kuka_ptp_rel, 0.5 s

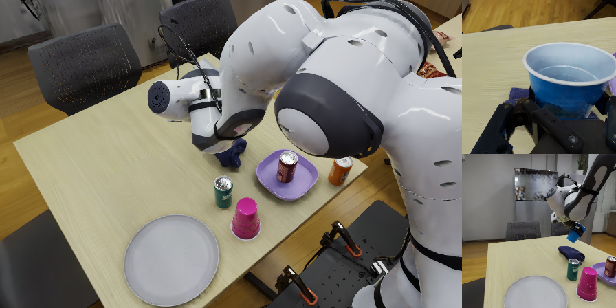R joints 25 32 -23 -110 -53 135 -44, 654 -89 210, 19 -70 -69, -98 -7 -20, 73. Camera 79 390 907, 48 -42 -77, -66 -75 0

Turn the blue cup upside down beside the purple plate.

PTP_REL {A1 -16.32, A2 -9.49, A3 5.19, A4 -6.39, A5 23.87, A6 12.28, A7 -25.12}
